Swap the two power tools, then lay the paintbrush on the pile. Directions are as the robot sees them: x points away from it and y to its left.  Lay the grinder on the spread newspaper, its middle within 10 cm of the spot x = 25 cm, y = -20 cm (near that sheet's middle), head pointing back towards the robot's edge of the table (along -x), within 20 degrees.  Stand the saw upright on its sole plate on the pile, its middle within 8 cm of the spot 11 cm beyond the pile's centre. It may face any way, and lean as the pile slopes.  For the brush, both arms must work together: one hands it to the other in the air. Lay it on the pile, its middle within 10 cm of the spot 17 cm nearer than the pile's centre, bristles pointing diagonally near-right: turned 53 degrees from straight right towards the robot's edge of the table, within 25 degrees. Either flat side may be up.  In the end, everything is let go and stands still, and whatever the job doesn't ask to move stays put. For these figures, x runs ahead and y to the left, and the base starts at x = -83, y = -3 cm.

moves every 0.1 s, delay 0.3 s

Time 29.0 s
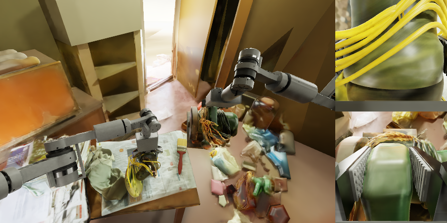C540 R553610389508573568599498490037e619560337 L481685368498600505597501524077e428596317 E500539

R499496503 L500468502
R499495502 L500459502
R500495502 L500450501
R499496503 L500449498
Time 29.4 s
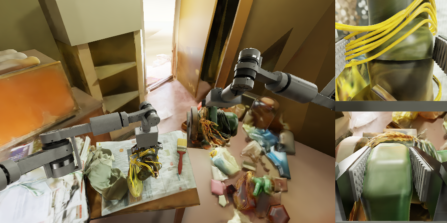C540 R553610389508573568599498490037e619560337 L481675368497600504597502523077e424591322 E500539

R499496503 L499450494e491477515
R499495503 L495450484e486480513
R499495503 L490449476
R499496502 L495472485
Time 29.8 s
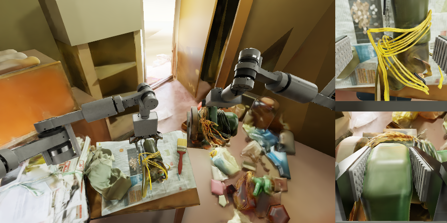C540 R553610389508573568599498490037e619560337 L480655367498600504597502523078e421585327 E500539

R499496502 L500493499
R499495503
R499495503
R499496502
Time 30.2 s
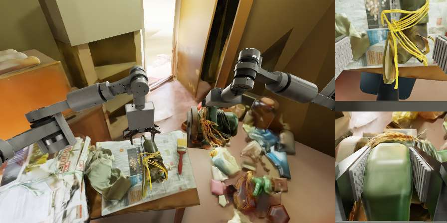C540 R553610389508573568600498490037e619560337 L478639359497600504597502523078e416579330 E500539

R499496502
R499495503
R499495503
R499496503
R499496503
R499495502
R499495502
R499495503
R499495503 B500502506
R499496503 B499504512
R499496502 B499506516
R499495502 B499507518
R499495503 B499508519
R499496503 B500508520
R499496503 B500508520
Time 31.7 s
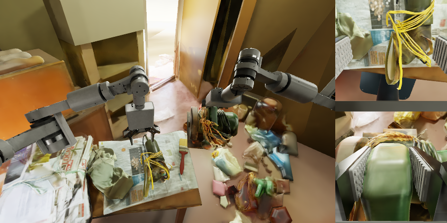C540 R553610389508573568600498490037e619560337 L478639360497600504597502524078e416579330 E500539

R499495502 B500508520
R499495502 B500508520
R499496503 B500508520
R499496503 B500508519
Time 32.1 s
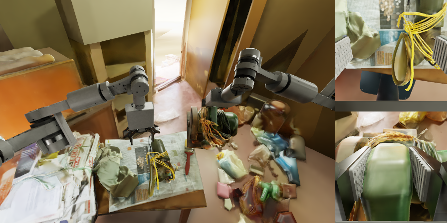C540 R553610389508573568600498490037e619560337 L478639360497600504597502524078e416579330 E500539

R499495503 B499508519
R499495503 B499508519
R499496502 B499508519
R499496502 B499508520
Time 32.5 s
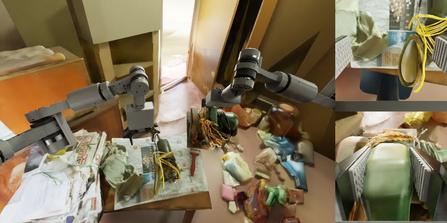C540 R553610389508573568599498490037e619560337 L478639360497600504597502524078e416579330 E500539

R499495503 B500508520
R499495503 B500508520
R499496503 B500508520
R499496503 B500508519
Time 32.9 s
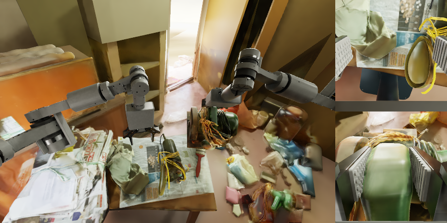C540 R553610389508573568600498490037e619560337 L478639360497600504597502524078e416579330 E500539

R499495502 B499508519
R499495502 B499508519
R499496503 B499508520
R499496503 B499508520
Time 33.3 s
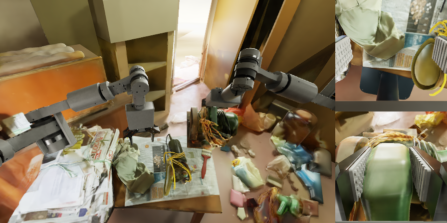C540 R553610389508573568599498490037e619560337 L478639360497600504597502524078e416579330 E500539

R499495503 B499508520
R499495503 B499507520
R499496502 B499507519
R499496502 B499507519
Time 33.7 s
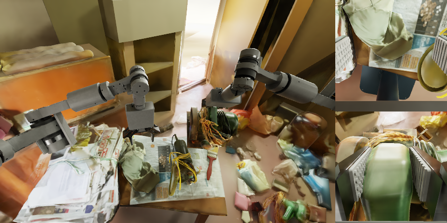C540 R553610389508573568600498490037e619560337 L478639360497600504597502524078e416579330 E500539

R499495503 B499508519
R499495503 B499508519
R499496503 B499508520
R499496503 B499508520
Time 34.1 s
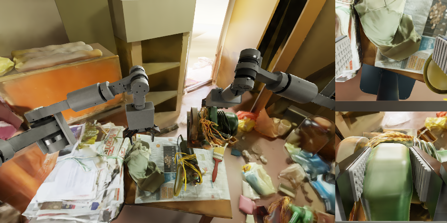C540 R553610389508573568600498490037e619560337 L478639360497600504597502524078e416579330 E500539

R499495502 B499508520
R499495502 B499508520
R499496503 B498508520
R499496503 B498508519
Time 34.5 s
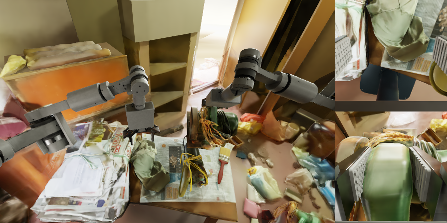C540 R553610389508573568599498490037e619560337 L478639360497600504597502524078e416579330 E500539

R499495503 B498508519
R499495503 B499508519
R499495503 B499508520
R499496502 B499508520
